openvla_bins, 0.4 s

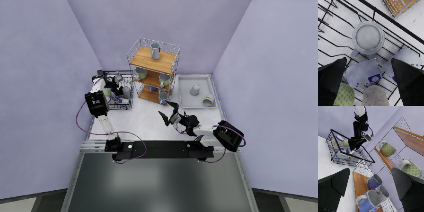R 32 13 801, -87 -48 -11, 49 -81 -31, 91. L -342 -144 1045, 59 -1 81, 55 74 -40, 91. Camera 956, -1 -50 -87

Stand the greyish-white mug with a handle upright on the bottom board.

128 128 128 128 128 128 255 128 128 128 128 129 128 255
